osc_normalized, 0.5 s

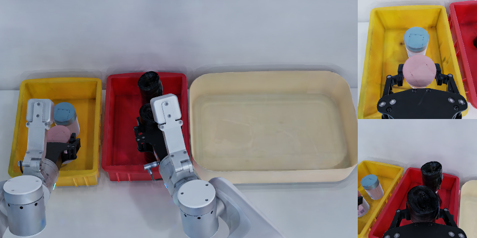R 651 39 155, 87 35 -35, 37 -93 -1, 34. L 639 229 99, 82 1 -57, 1 -100 0, 49. Camera 96 -25 1039, 54 1 -84, 2 -100 0

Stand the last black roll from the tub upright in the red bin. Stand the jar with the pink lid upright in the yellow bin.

[0.001, 0.000, -0.134, 0.000, 0.000, 0.000, 1.00, 0.003, -0.005, -0.112, -0.006, -0.005, 0.000, 0.83]
